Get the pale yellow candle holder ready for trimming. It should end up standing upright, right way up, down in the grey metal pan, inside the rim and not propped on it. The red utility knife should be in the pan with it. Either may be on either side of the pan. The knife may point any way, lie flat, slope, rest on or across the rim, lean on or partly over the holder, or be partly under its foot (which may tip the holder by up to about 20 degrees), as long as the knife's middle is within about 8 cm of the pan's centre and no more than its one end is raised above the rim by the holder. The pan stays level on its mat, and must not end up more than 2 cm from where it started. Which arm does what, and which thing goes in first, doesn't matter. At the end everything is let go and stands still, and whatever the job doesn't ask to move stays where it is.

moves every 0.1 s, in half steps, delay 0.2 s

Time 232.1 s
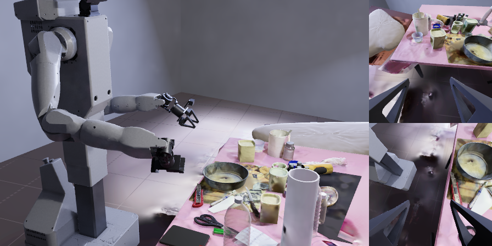C520 R486684617505576564600499492089e379631607 L518680749580556479475499403089e372670791 E500544

B520494500
B520494500
B520494500
B519495500
B519495500
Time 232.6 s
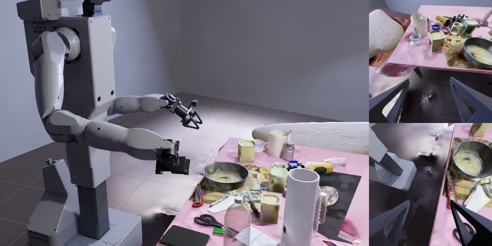C520 R491684614505576564600499492089e384631604 L523680746580556479475499403089e377670787 E500544

B519495500
B520495500
B520495500
B520494500
B520494500
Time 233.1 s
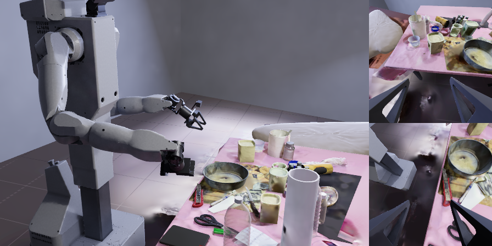C520 R496684611505576564600499492089e389631600 L528680743580556479475499403089e382670784 E500544

B520494500
B520495500
B520495500
B519495500
B519494500
